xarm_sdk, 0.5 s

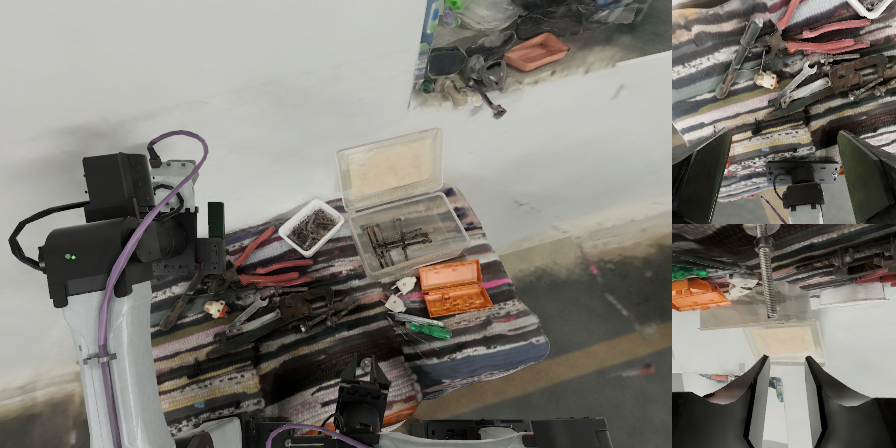R 133 -3 126, 65 -5 -76, 15 99 7, 29. L 275 273 308, 48 1 -87, -2 -100 -2, 87. Camera 50 38 875, 44 1 -90, 0 -100 -1
right.set_servo_cartesian([132.5, -3.3, 126.0, 174.7, 40.4, 167.8])
right.set_gripper_position(281)
left.set_servo_cartesian([274.8, 272.7, 307.8, -178.8, -29.0, -1.6])
left.set_gripper_position(850)

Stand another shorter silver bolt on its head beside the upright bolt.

right.set_servo_cartesian([150.6, -7.1, 136.6, 170.0, 21.9, 150.1])
right.set_gripper_position(285)
left.set_servo_cartesian([274.7, 272.4, 308.0, -178.9, -29.0, -1.6])
